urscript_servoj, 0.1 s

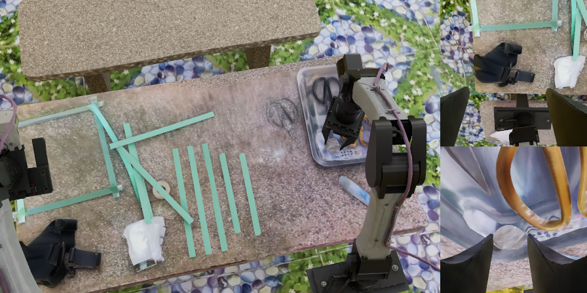R joints -10 118 84 -57 0 24, 342 -356 30, -1 0 -100, -56 -83 1, 38. L joints 10 85 110 -87 4 10, 274 352 312, 47 1 -88, -2 -100 -2, 87. Camera -106 49 1212, 39 -8 -92, -21 -98 0
servoj([-0.1713, 2.0553, 1.4715, -1.0020, 0.0027, 0.4264]) # right
rq_move(143) # right
servoj([0.1744, 1.4838, 1.9187, -1.5223, 0.0723, 0.1820]) # left
rq_move(0) # left

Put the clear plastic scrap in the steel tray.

servoj([-0.1714, 2.0539, 1.4796, -0.9984, 0.0053, 0.4281]) # right
rq_move(153) # right
